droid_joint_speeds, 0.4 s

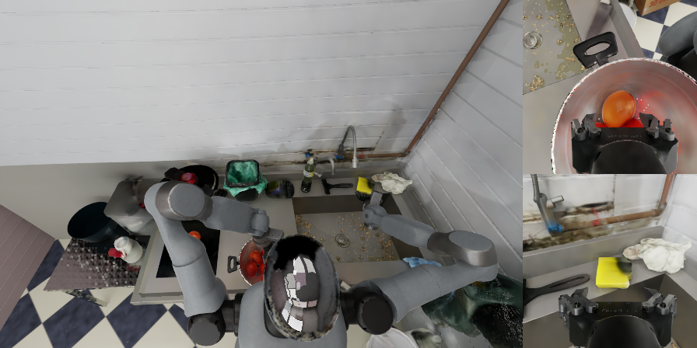R joints -128 -21 60 101 117 10 39, 598 -526 84, 77 -34 -53, -41 -91 0, 93. L joints 104 77 -62 -126 -87 11 28, 249 9 95, -13 -27 -95, -93 37 2, 73. Camera -121 61 1114, 66 0 -75, -4 -100 -3

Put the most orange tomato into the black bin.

[0.00, 0.00, 0.00, 0.00, 0.00, 0.00, 0.00, 0.08, 0.23, -0.08, -0.11, 0.00, 0.09, 0.16, -0.14, 0.28]
